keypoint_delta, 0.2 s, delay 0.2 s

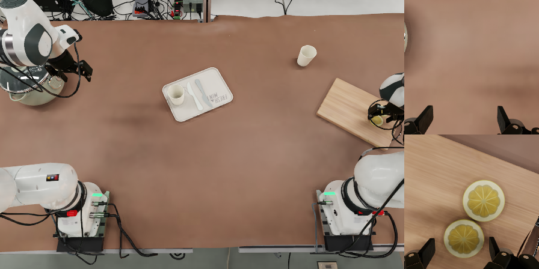R 791 1003 467, 0 100 0, 98 0 -22, 77. L -494 799 546, 0 100 0, 100 0 1, 89. Camera 1040, -1 93 37, 100 1 0

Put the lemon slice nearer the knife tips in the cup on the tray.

R501509503507501499498500502 L500500500505500500496500500
